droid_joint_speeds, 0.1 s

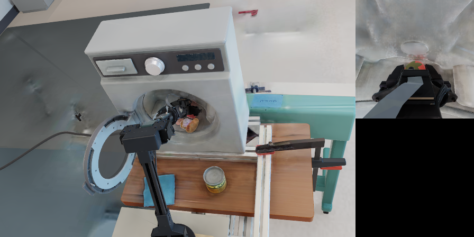R joints 11 26 15 -14 8 18, 442 72 142, 64 6 -77, 9 -100 1, 38. Camera -196 -256 923, 58 34 -74, 23 -94 -26

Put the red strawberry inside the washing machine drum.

[0.01, 0.02, 0.01, 0.21, -0.01, -0.25, 0.33]
